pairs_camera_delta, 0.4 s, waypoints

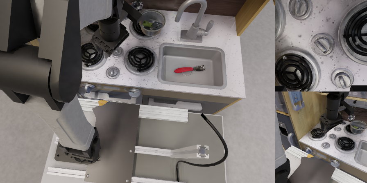R -120 -131 630, -10 15 98, 77 63 -2, 28. Camera 703, 0 -35 -94

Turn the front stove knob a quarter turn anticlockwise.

position x=+22 y=+44 z=+43 rotation rx=-10.5 ry=-0.4 rz=-23.6 grip=+1
